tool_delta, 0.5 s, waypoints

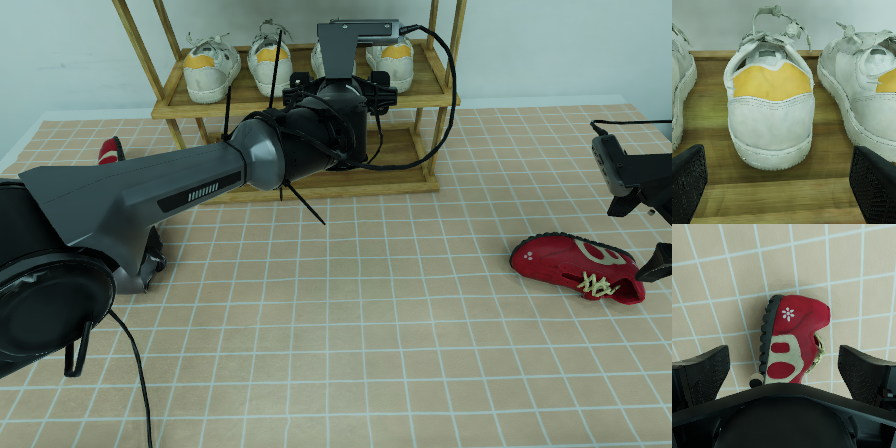R 378 394 329, -6 100 7, -11 6 -99, 98. L 1 274 527, 2 29 96, 100 0 -2, 77. Camera 496, -2 73 68, 100 2 0

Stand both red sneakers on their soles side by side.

R501502502499500500501 L488439468508484496501
